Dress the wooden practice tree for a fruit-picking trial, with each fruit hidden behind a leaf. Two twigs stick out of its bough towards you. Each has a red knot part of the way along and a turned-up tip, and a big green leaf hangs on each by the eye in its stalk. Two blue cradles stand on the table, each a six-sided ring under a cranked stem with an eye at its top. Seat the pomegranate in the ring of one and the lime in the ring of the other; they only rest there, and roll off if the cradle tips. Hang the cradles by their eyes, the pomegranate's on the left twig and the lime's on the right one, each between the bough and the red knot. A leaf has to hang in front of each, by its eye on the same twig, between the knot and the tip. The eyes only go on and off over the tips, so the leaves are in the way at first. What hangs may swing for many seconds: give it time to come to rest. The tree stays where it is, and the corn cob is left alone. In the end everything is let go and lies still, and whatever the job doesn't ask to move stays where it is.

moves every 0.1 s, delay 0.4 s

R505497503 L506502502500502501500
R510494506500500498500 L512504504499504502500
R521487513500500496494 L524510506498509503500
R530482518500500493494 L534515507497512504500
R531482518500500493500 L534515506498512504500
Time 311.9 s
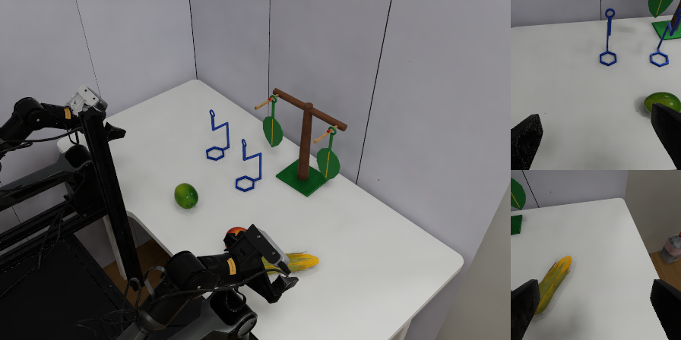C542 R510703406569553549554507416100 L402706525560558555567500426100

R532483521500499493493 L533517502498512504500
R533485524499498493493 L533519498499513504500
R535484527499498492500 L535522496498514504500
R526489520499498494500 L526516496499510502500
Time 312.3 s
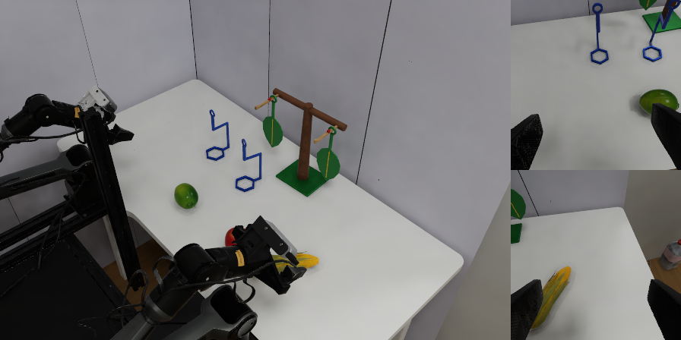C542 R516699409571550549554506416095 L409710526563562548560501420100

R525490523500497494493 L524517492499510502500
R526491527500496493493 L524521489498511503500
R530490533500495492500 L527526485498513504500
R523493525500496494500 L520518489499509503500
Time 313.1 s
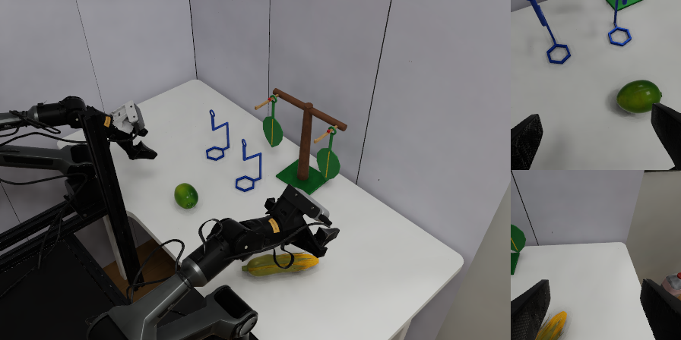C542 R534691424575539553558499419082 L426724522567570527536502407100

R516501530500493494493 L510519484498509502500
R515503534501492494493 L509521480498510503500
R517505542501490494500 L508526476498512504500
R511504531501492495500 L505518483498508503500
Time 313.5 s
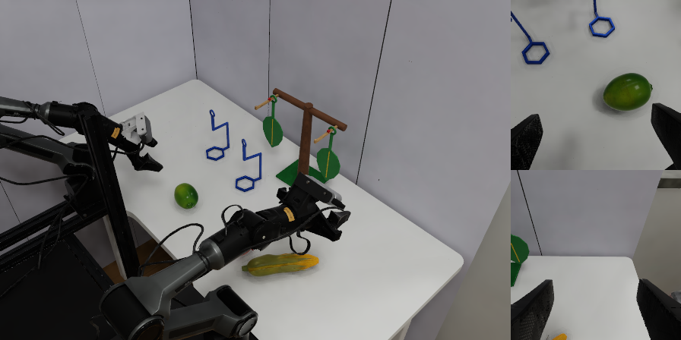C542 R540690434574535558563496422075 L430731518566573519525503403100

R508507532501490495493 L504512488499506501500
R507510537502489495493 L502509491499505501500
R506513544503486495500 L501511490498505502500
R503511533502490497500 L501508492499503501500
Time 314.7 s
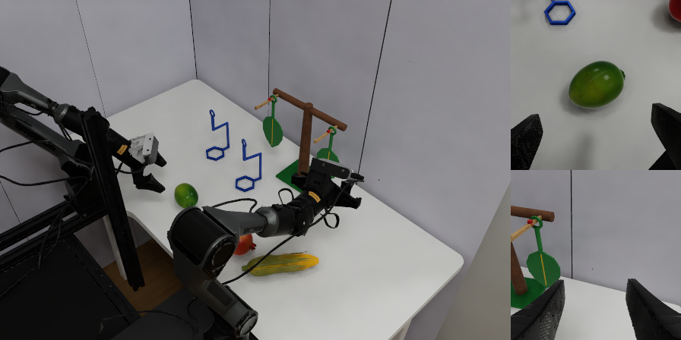C542 R548700465556523580582493444056 L434741509564577506508501400100

R485522538509484502493
R486518534508485501500
R493510532507487499493
R499504529506490498493
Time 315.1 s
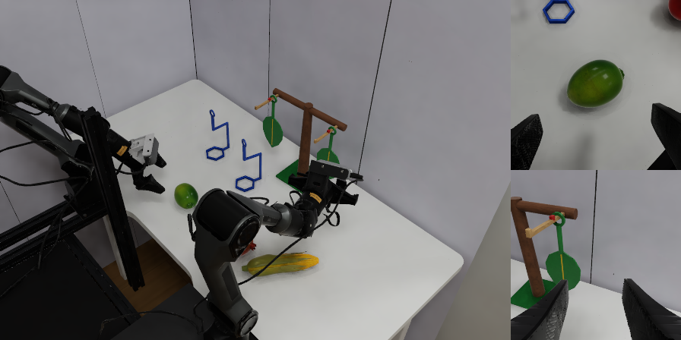C542 R546706475546519587589497454048 L433741508564577505508501400100

R503502526505492498500
R503502522504493498500
R502502518503494499500
R501502515503495499500
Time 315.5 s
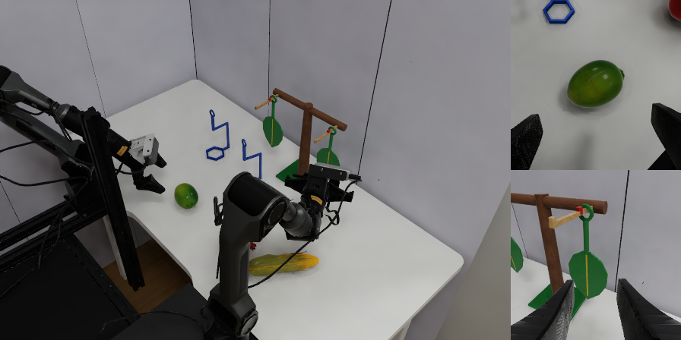C542 R543712485532513594594501467038 L434741508564577506508501400100

R500502510502497499500
R501501509502497499500
R501502509501497499500
R502502511502497499500
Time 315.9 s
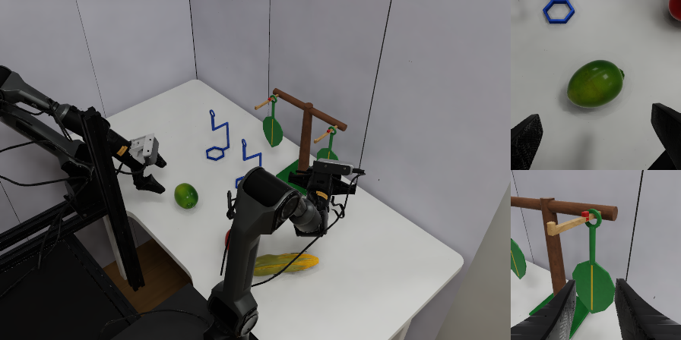C542 R545713491526509596596501473036 L434741508564577506508501400100

R502502511502497499500
R501502508502497499500
R500501506
R499501504
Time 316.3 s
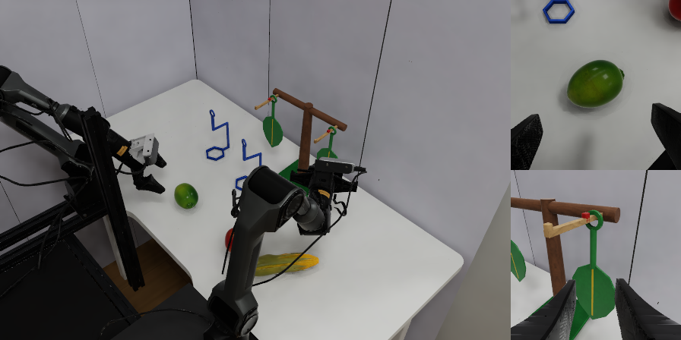C542 R545713494525508597597501475036 L434741508564577506508501400100

R499500503
R500500502
hold
hold
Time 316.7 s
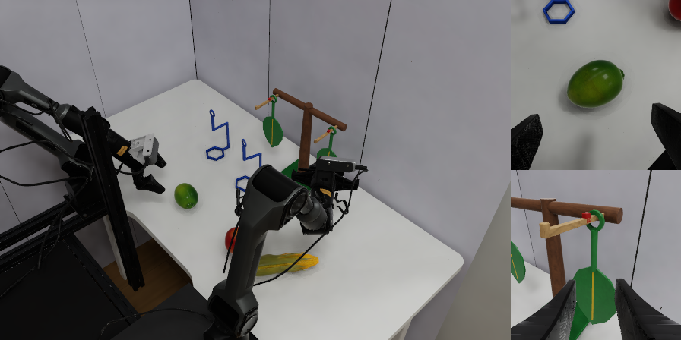C542 R546714496523506597597500477036 L434741508564577506508501400100

hold
hold
hold
hold
R500500506 L502504500
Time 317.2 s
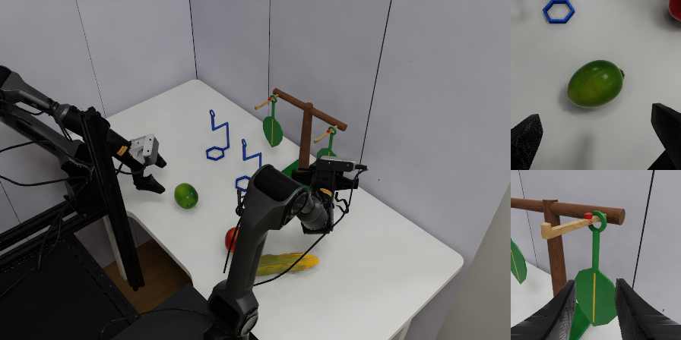C542 R546714496522506597598500478036 L434741508564577506508501400100

R500501512 L505508500
R503501522 L505508501
R505503529 L505506502
R507503530 L504504502
R507503527 L504503502
R506502522498501501494 L503503501
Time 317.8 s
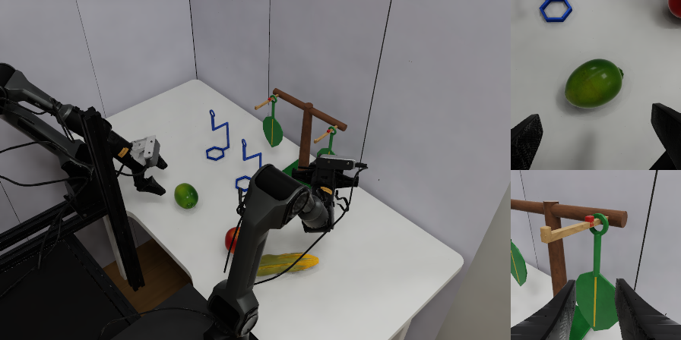C542 R546714499521504598598500479036 L434743508563577505507501400100

R505501518498501501494 L502503500
R504501515499501501495 L501503499500499500500
R504501513 L500503498500499501500
R503501508 L499503498499499501500
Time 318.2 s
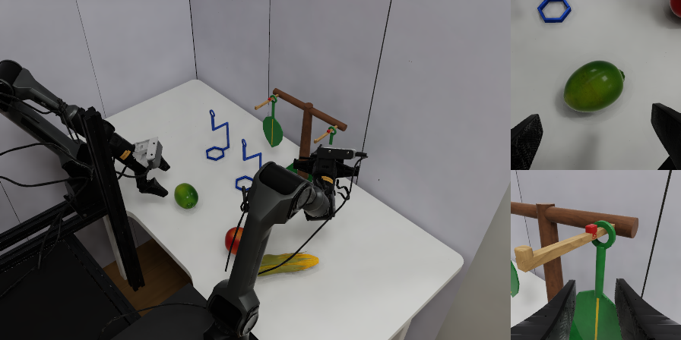C542 R547714508520504598598499480035 L436745508564577504506500400100

R502502504 L499503498
R501502501 L499502497499500500500
R501502501 L500502497
R501502501 L500501496499501500500
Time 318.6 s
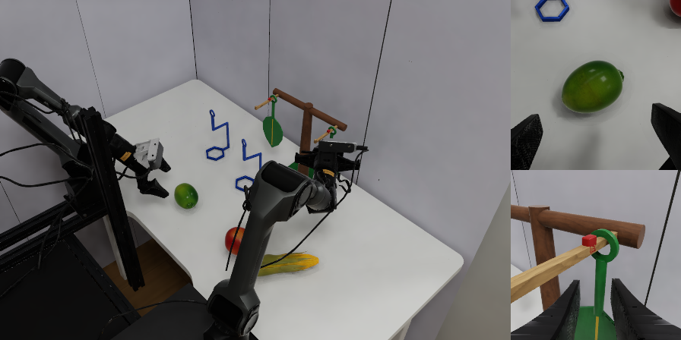C542 R549713513520504598598499480029 L436745508563577504506500400100

R500502501 L500501496
L501501497
L501501497499501500500
L502500498
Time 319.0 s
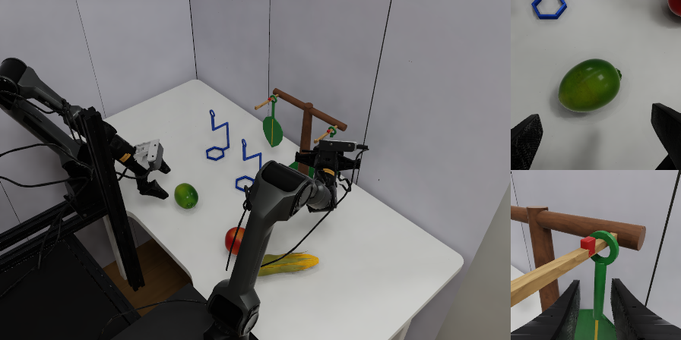C542 R549713514520504598598499480029 L436746507563578502506498400100

L503500499499500499500
R500500500500500500472 L503500501500499499500
R500500500500500500472 L503499502
R500500500500500500486 L502499504502499499500
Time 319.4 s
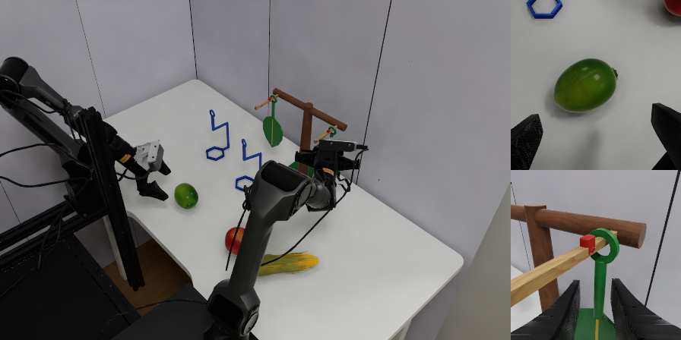C542 R549714514521505598598500479029 L436746506563578501505497400100

R500500500500500500493 L502500505502498499500
R500500500500500500493 L502500506503497499500
R500500500500500500493 L502500506503497499500
L502502508504497500500
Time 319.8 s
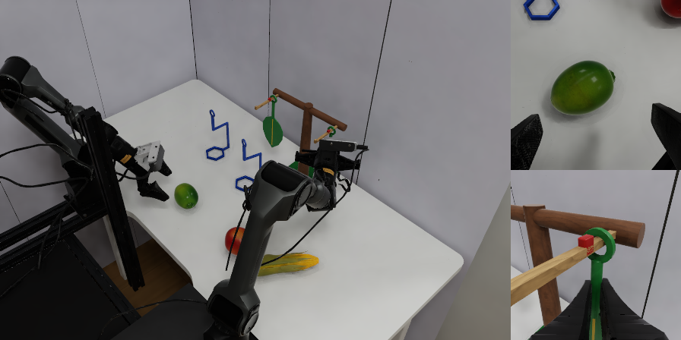C542 R549714514521505598598500479009 L436747505563578500504497400100

L502504509504496500500
L507509510505496500500
L511514510506495499500
L517520506504497499500
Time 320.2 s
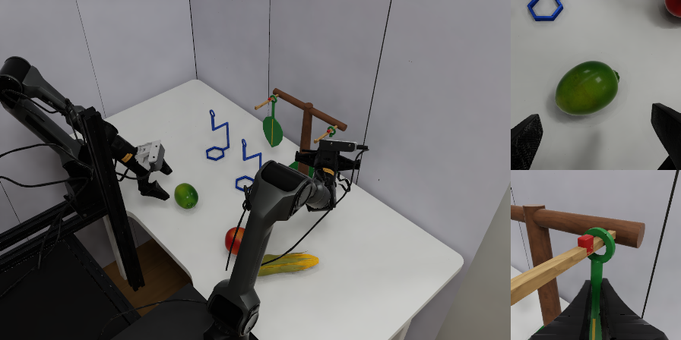C542 R549714514521505598598500479008 L437747507563578501505498400100

L519523503503498498500
L516517500
L515512498499500497500
L513511499
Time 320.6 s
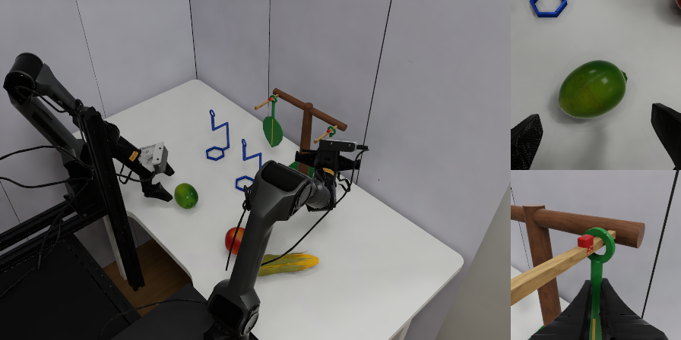C542 R549714514521505598598500479008 L439750508562578504506500400100

L513511499
L514508500
L513504501
L512503502
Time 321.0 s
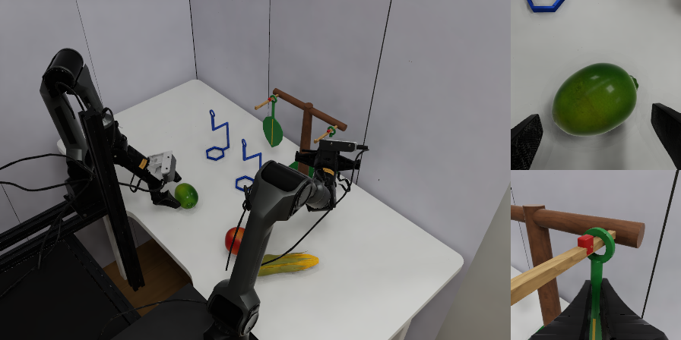C542 R549714514521505598598500479008 L443758508562578505507501400100

L511503502
L511503502
L511503502
L511502502
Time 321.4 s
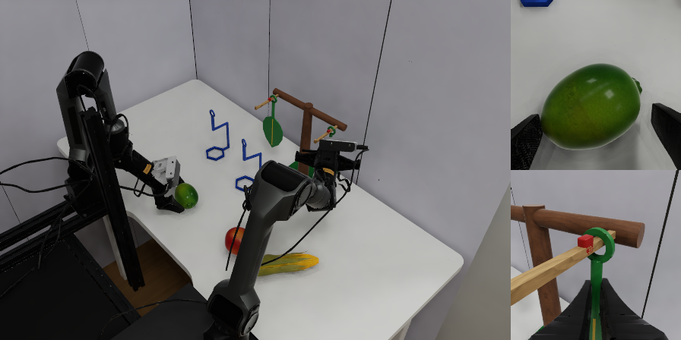C542 R549714514521505598598500479008 L445761508561579505507501400100

L509500503
L507498503
L505498502
L505498502
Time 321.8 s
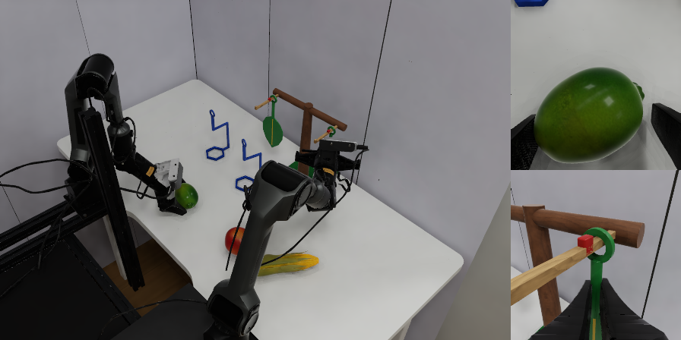C542 R549714514521505598598501478008 L447763508562579505506501400100

L505498502
L505497502
L504498502499499499460
L502499502499499499460
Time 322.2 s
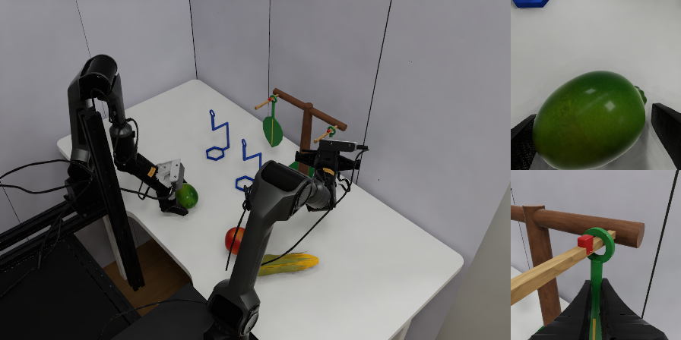C542 R549714514521505598598501478008 L447764508562578505506501400100

L501499501500500500468
L500499500500500500469
L500499500500501500469
hold
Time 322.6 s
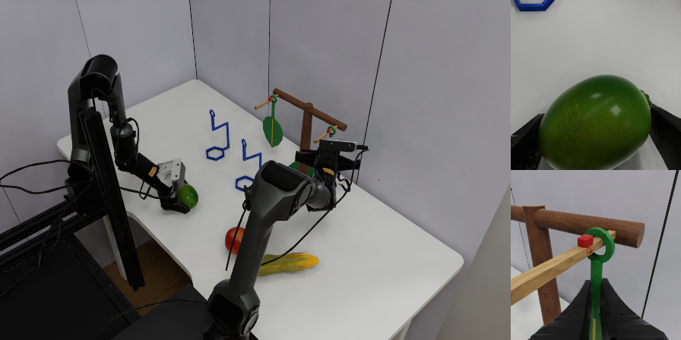C542 R549714514521505598598501478008 L448763508563578505507500400088

hold
hold
hold
hold
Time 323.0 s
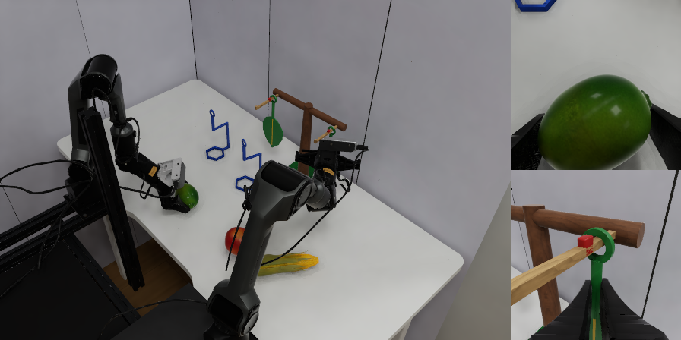C542 R549714514521505598598501478008 L449763509563578505507500400088

hold
hold
hold
R500497499 L500495500
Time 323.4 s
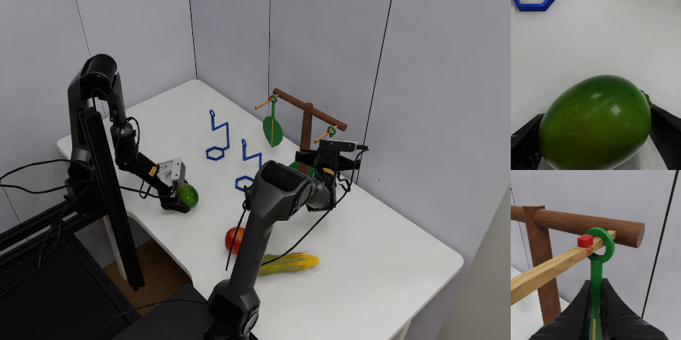C542 R549714514521505598598501478008 L448763508563578504507500400088

R501495499 L500490499
R500494498 L503478500500499499490
R498494497 L505469500501498498490
R497494496 L511473504502493494490
R496494496 L515482506502489492490
R496495497 L519491510503486489490
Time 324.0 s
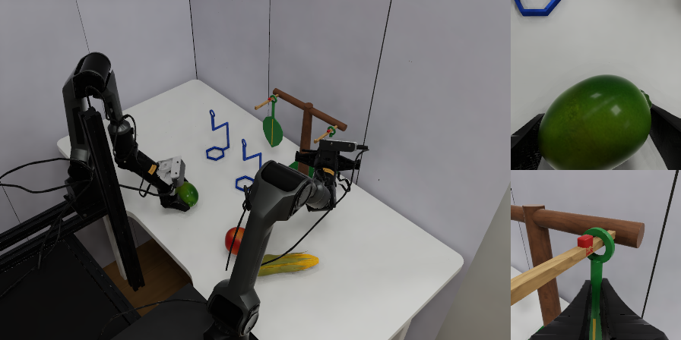C542 R549714514522506597598501478008 L449761508563577504507500400088

R497495497 L523494512504484486490
R498495498 L524498513505484486490
R499495498 L523499513505484486490
R499495498 L517499510503488489490
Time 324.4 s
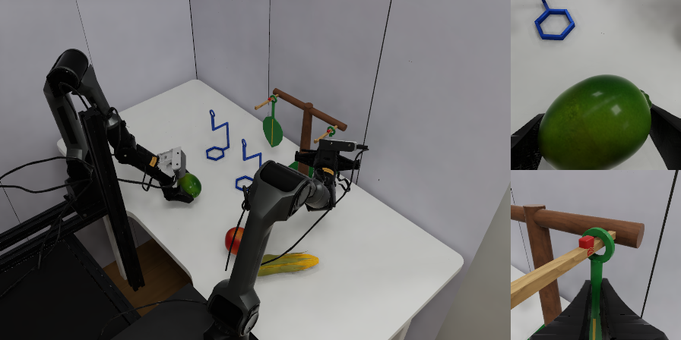C542 R549714513522506597598501478008 L452753510567573510514501401088

R499495498 L514498508503490491490
R499496498 L512499507502491492490
R500498499 L511500506502491493490
L510500506502492493490
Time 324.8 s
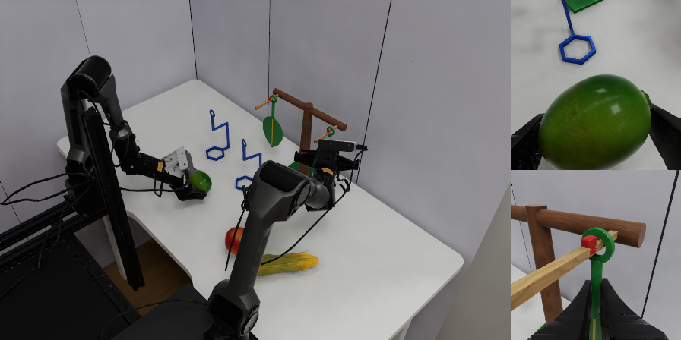C542 R548713513522506597598501478008 L459752513574562525530502405088

L507500505502494495490
L507500505502494495490
L507500504502494495490
L508501504502494494490
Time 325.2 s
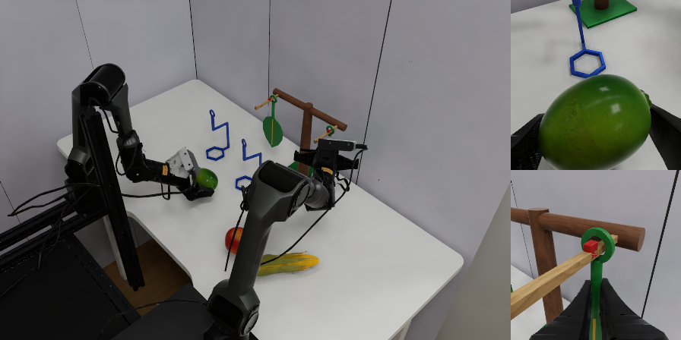C542 R548713513522506597598500478008 L463752515576555533538502408088

L505501504502495496490
L502500503501497497490
hold
hold
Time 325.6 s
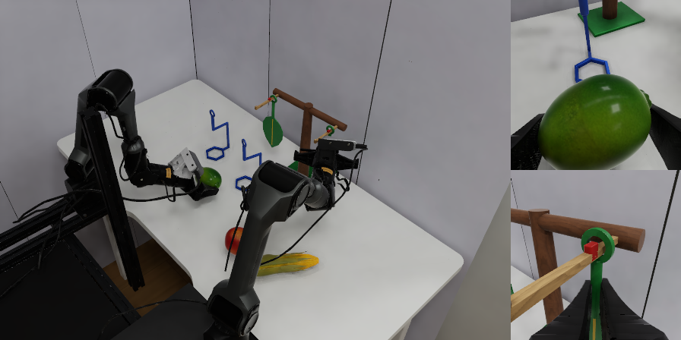C542 R548712513521506598598500479008 L466752516577551538544501410088

hold
hold
hold
hold
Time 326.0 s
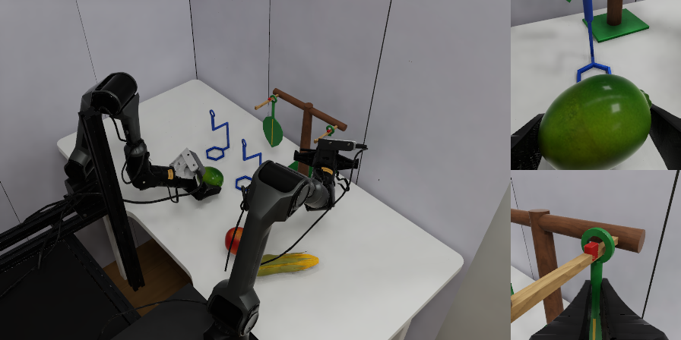C542 R548712513521505598598500479008 L467752517577549541546500411088

hold
hold
hold
R500500498 L505502502
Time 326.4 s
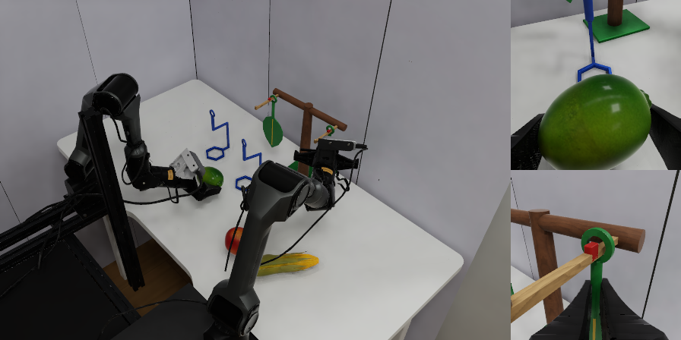C542 R548712513521505598598500479008 L467752517578548541547500412088

R499500496 L510503505
R496501494 L523505510
R494500493 L532507514
R495498494 L537510515
R495498495 L537511515
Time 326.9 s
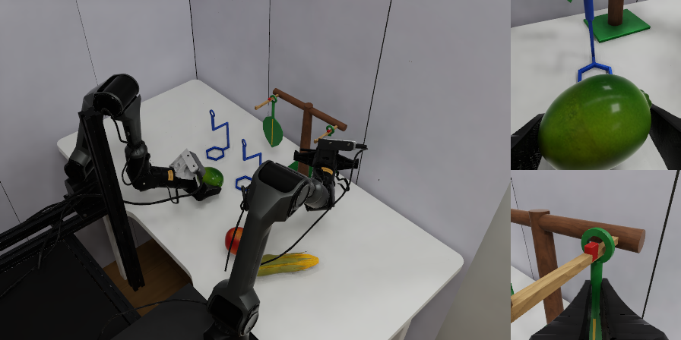C542 R548712513521505598598501479008 L467752517577548542547500412088

R498498496 L533511514
R499498497 L529510513
R499498498 L519507508
R500498498 L516506507
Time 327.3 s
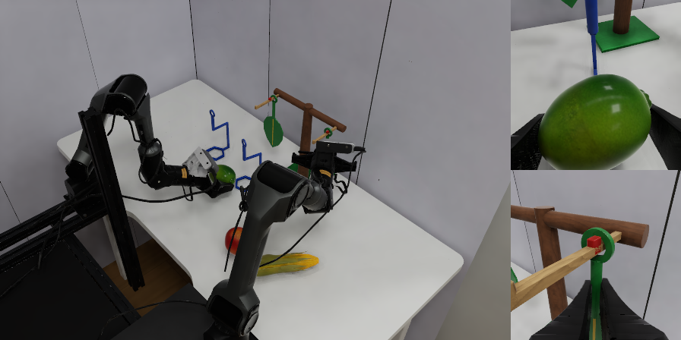C542 R546713511521506598598501479008 L477754522577547543549499413088

R500498498 L514505507
L514505507
L512505506
L510504505
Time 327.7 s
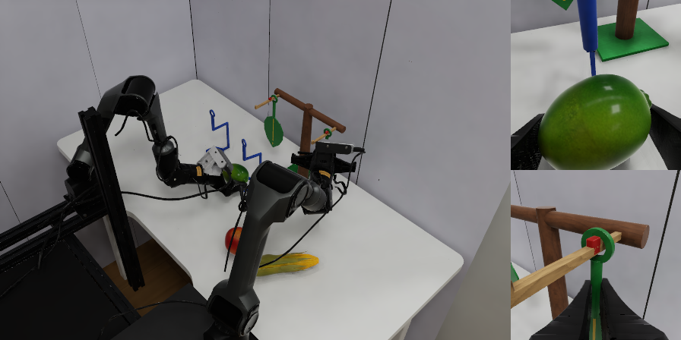C542 R546713510521506598598501479008 L485757526577547542548499413088

L509504504501501501490
L509504504
L508505503
L507506504
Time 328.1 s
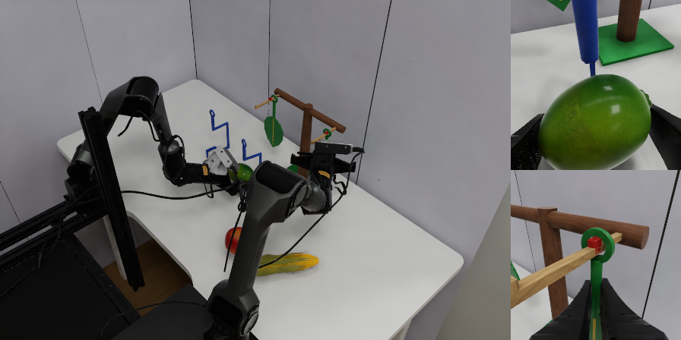C542 R546713510521506598598500479008 L489759528577548542548499412088

L504505502
L503503501
L502501501
L503499501
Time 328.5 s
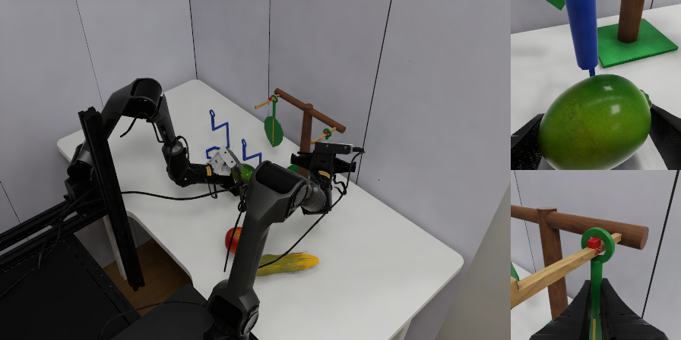C542 R546713510521506598598500479008 L492760529577547542549499413088

L503499501
L503499501
hold
hold
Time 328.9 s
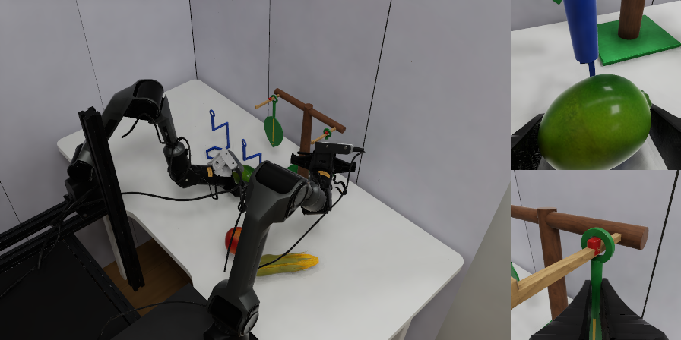C542 R546713510521506598598500479008 L492761529577548542549499413088

L500500500501501500514
L500500500501500500513
L500499500500500500511
hold
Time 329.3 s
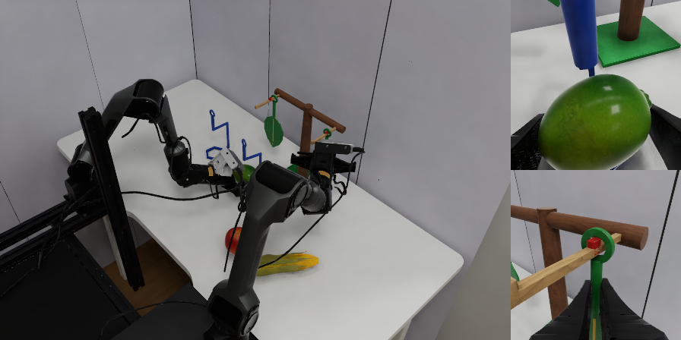C542 R546713510521506598598500479008 L493761529577548542548500412088

hold
hold
hold
hold
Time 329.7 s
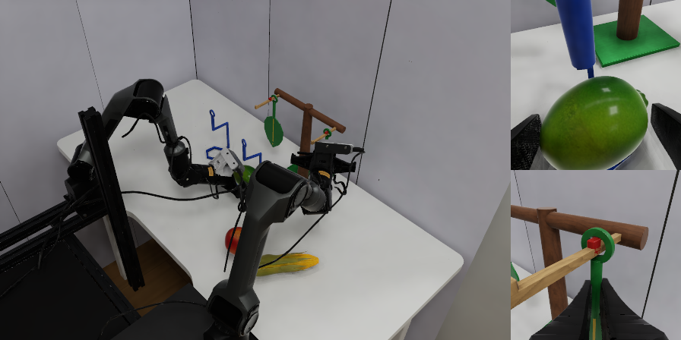C542 R546713510521506598598500479008 L493761529577548542547500412099

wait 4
R503499502 L494498496
R507499504 L488496493
R506499504 L476492487
R504500504 L467488482
R502500503 L473489486
R500500502 L476486491500504498494
R498500501 L476482495501508497494
